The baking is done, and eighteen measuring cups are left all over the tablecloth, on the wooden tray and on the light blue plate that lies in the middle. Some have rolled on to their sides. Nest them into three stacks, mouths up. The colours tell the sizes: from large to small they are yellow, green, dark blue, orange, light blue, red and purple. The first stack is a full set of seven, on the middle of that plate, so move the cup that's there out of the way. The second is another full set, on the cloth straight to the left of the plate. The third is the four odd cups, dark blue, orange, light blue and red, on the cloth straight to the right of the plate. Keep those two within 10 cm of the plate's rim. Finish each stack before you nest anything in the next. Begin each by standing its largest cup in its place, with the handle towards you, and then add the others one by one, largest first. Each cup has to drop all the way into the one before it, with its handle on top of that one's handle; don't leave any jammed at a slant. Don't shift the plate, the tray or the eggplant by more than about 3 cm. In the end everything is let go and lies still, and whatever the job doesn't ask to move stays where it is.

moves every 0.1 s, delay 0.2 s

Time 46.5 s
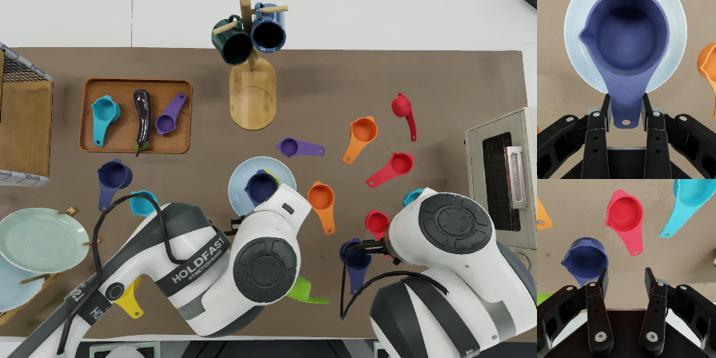C584 R567662231521596480597481512050e594551142 L495665249498599514600500509034e413559163

hold
L500503501
L500506501
L500509501
L501510502
L502512503
L503513504
L505512505
L505513506
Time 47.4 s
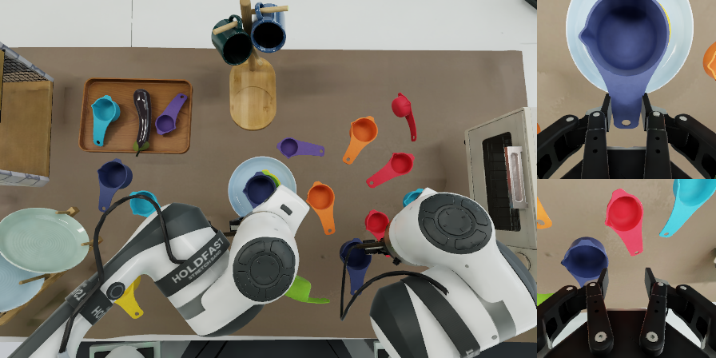C584 R567662231521596480597481512050e594551142 L494667248498599513600501509034e413559163

L506514506
L506515506
L506518505
L506520505
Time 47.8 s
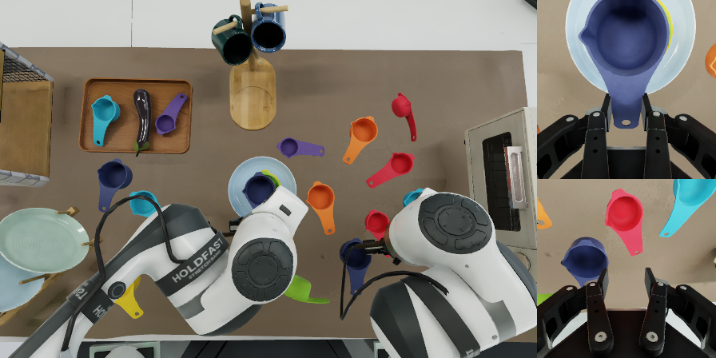C584 R567662231521596480597481512050e594551142 L494667248498599513600501509034e413559163

L506519506
L507518506
L507516506
L507514506
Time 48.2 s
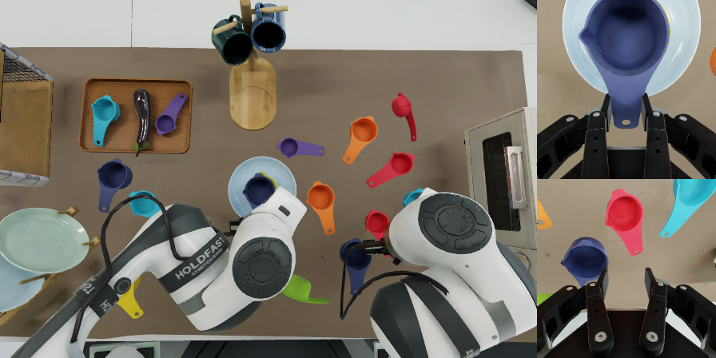C584 R567662231521596480597481512050e594551142 L493671248498599513600501509034e413559164

L507515506
L506517506
L506517505
L506516505
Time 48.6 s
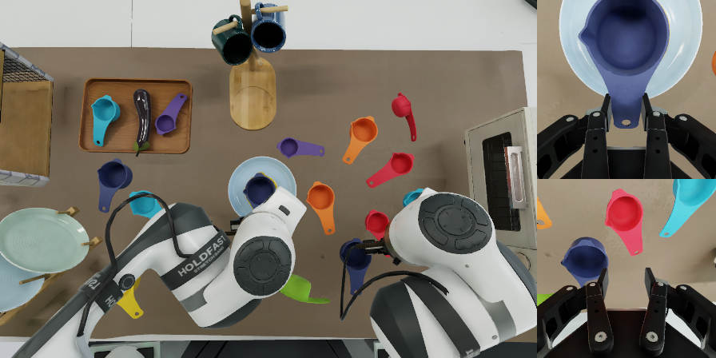C584 R567662231521596480597481512050e594551142 L493672248498599513600501509034e414560165

L505515504
L505514504
L505514504
L505514504
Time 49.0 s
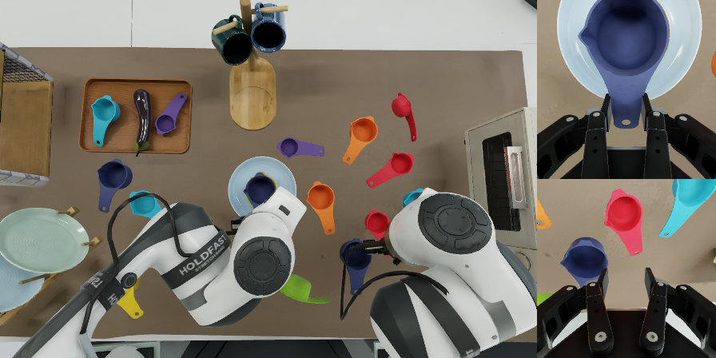C584 R567662231521596480597481512050e594551142 L494673248498599514600501508034e414560166

L504513503
L503510502
L502506502
L501503502
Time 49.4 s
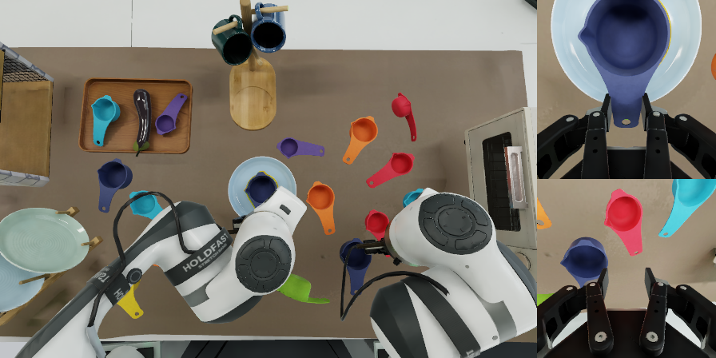C584 R567662231521596480597481512050e594551142 L495675249499599514600500509034e415561167

L501499502
L501499502
L501499502
R491496503503498503500 L501498502501500500521
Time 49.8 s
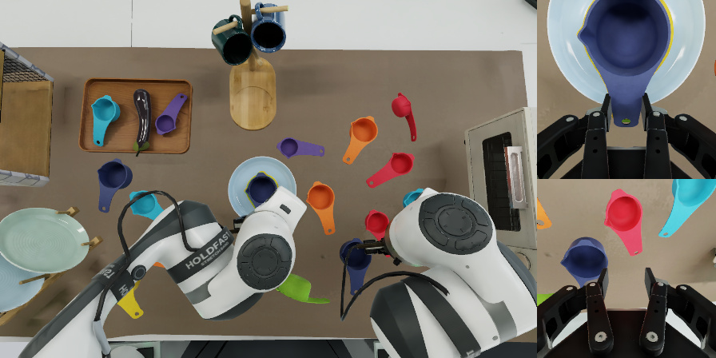C584 R567662231521596480597481512050e594551142 L495677249499599514600500509034e415561167

R481492507506497505500 L501498502501500500521
R470496512510495507500 L501485502501500500521
R463502514512494509500 L501472501501499500513
R459511514512494510500 L491466499502495500500
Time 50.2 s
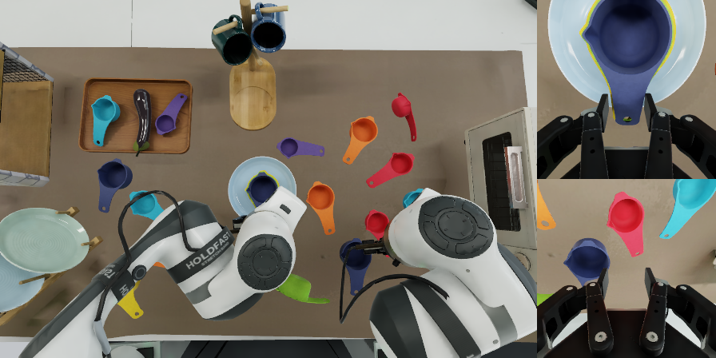C584 R565661232521596483597481513050e594551141 L494677249498599514600500510048e415561167

R459518512511495510500 L478464496503491501500
R460521511510496511500 L465471492503488501500
R459523511510496511500 L455479489504486501500
R459524511509496512500 L448488486504485501500
